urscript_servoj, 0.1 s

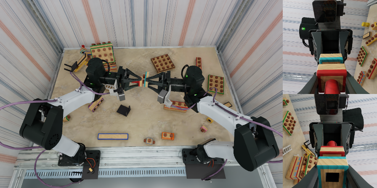R joints 24 75 41 34 -59 -83, 264 -35 282, 13 99 0, 13 -1 99, 31. L joints -25 91 52 41 75 80, 270 3 282, -15 -99 0, -13 2 -99, 31. Camera -113 -6 845, 49 0 -87, -2 -100 -1
servoj([0.4210, 1.3090, 0.7093, 0.5868, -1.0285, -1.4549]) # right
rq_move(169) # right
servoj([-0.4313, 1.5801, 0.9071, 0.7235, 1.3042, 1.3932]) # left
rq_move(169) # left

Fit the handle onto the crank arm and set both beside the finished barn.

servoj([0.4223, 1.3090, 0.7093, 0.5866, -1.0286, -1.4549]) # right
rq_move(255) # right
servoj([-0.4475, 1.5794, 0.9170, 0.6930, 1.2986, 1.4113]) # left
rq_move(255) # left
